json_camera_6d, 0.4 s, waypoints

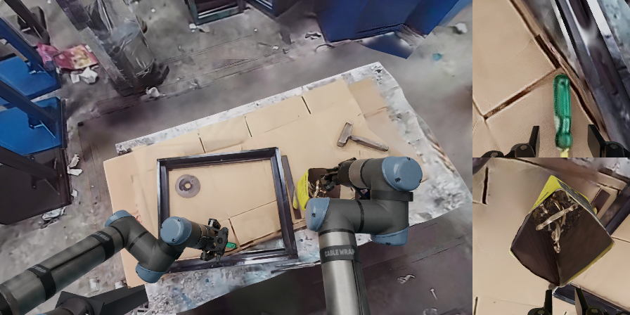R 294 55 887, -21 7 98, -78 59 -21, 26. L -65 311 1010, 33 37 87, -20 92 -32, 50. Camera 1098, 0 -32 -95
{"right": {"position": [0.294, 0.055, 0.887], "rotation": [0.592, 0.803, 0.070, -0.778, 0.593, -0.208], "gripper": 0.026}, "left": {"position": [-0.065, 0.311, 1.010], "rotation": [0.921, 0.068, -0.382, -0.202, 0.925, -0.322], "gripper": 0.050}}

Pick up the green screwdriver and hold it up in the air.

{"right": {"position": [0.294, 0.055, 0.887], "rotation": [0.592, 0.803, 0.070, -0.778, 0.593, -0.208], "gripper": 0.025}, "left": {"position": [-0.067, 0.320, 1.031], "rotation": [0.923, 0.060, -0.380, -0.194, 0.926, -0.323], "gripper": 0.050}}
